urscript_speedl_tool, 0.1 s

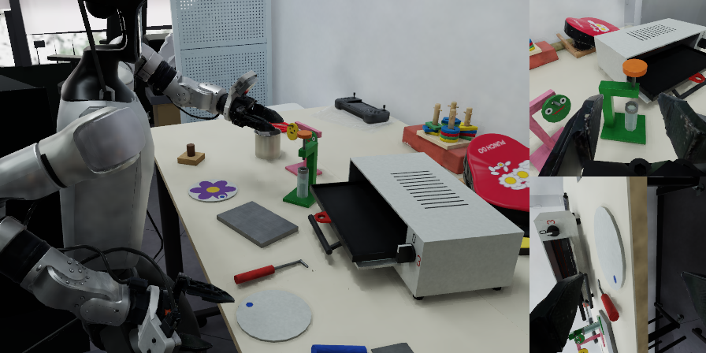R -72 500 566, 90 40 19, -40 92 -7, 83. L 21 343 1014, 89 22 -41, -42 2 -91, 49. Camera 510, 0 42 91, 100 0 0

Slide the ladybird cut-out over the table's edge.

speedl(in_tool([0.004, -0.023, -0.002, 0.13, -0.48, -0.11]), a=5) # right
rq_move(0) # right
speedl(in_tool([0.035, 0.006, 0.010, -0.03, 0.04, 0.07]), a=5) # left
rq_move(101) # left
